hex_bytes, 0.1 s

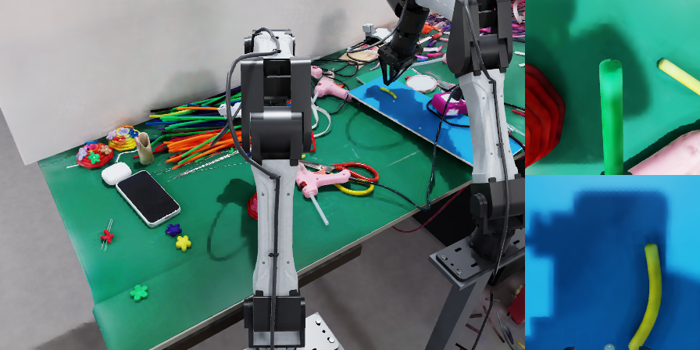R 313 672 1072, -13 99 9, 73 3 68, 23. L 16 669 785, 2 100 0, 40 -1 92, 3. Camera 756, 0 68 73, 100 1 0

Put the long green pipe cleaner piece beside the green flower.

80D7857F8829800788C3B8237547DF800800800FFF
